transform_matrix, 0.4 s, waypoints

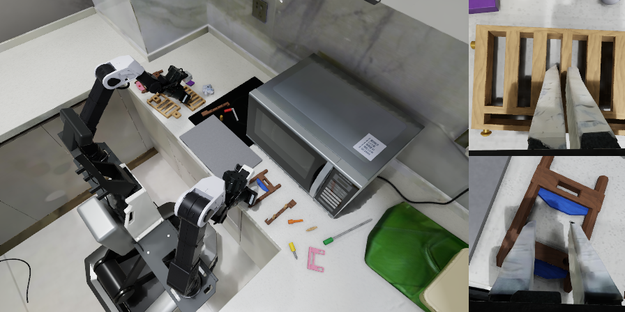R 379 -230 57, 78 8 -62, 21 -97 13, 31. L 504 333 14, 64 3 -76, 5 -100 1, 8. Camera 37 -514 989, 35 39 -85, 74 -67 0
right matrix: 0.585 0.206 0.784 0.379 0.231 -0.970 0.083 -0.230 0.777 0.132 -0.615 0.057; gripper: 0.031
left matrix: 0.763 0.052 0.644 0.504 0.043 -0.999 0.030 0.333 0.645 0.005 -0.764 0.014; gripper: 0.008

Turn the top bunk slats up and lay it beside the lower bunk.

right matrix: 0.642 -0.110 0.759 0.381 -0.070 -0.994 -0.085 -0.275 0.764 0.001 -0.646 0.040; gripper: 0.030
left gripper: 0.000
